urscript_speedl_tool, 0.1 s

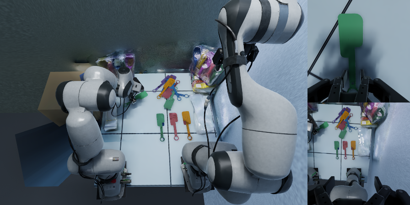R 293 569 463, 0 100 0, 100 0 7, 90. L -178 1168 651, 1 100 -3, 55 -3 -83, 36. Camera 1183, -1 88 48, 100 1 0

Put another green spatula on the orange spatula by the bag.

speedl(in_tool([0.000, 0.000, 0.000, 0.00, 0.00, 0.00]), a=5) # right
rq_move(0) # right
speedl(in_tool([-0.004, 0.002, 0.001, -0.01, 0.03, -0.01]), a=5) # left
rq_move(154) # left
